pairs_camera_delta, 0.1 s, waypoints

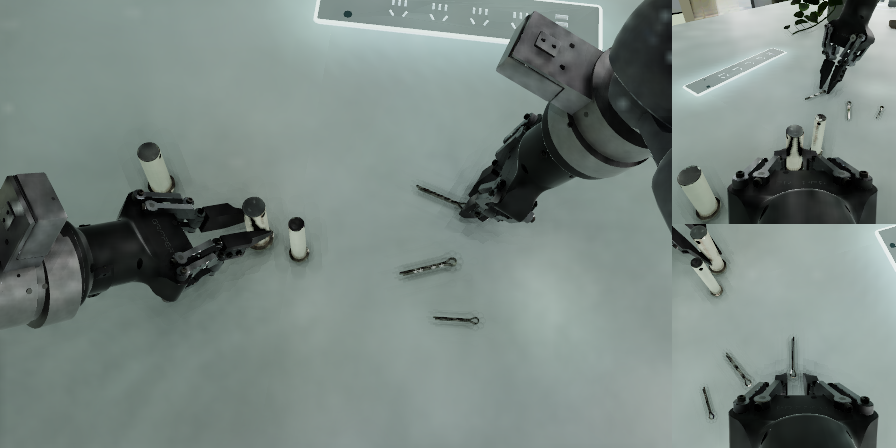R 122 -19 775, -31 25 92, 44 -82 37, 19. L -70 1 745, 72 -16 67, 51 78 -36, 19. Camera 706, 0 -42 -91

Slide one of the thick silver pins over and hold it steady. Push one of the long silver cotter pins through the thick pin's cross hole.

R: position x=-1 y=+3 z=+1 rotation rx=-0.1 ry=+0.2 rz=+0.9 grip=-19 | L: position x=-1 y=+1 z=+1 rotation rx=-0.4 ry=+0.0 rz=+0.0 grip=-19
